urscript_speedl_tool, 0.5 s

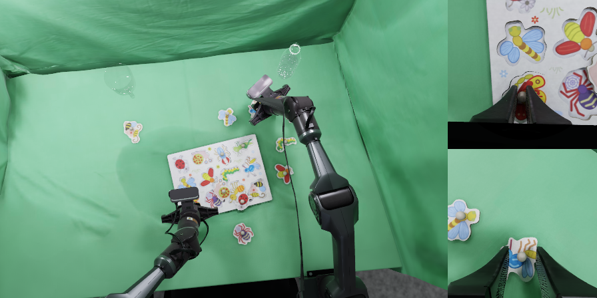R 112 998 344, -36 86 35, 69 0 72, 26. L -105 1015 18, -9 92 38, 99 4 15, 11. Camera 1037, 0 98 19, 100 0 0

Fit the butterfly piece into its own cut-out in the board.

speedl(in_tool([0.000, 0.000, 0.000, 0.00, 0.00, 0.00]), a=5) # right
rq_move(184) # right
speedl(in_tool([0.002, -0.003, 0.002, -0.04, 0.05, -0.02]), a=5) # left
rq_move(255) # left
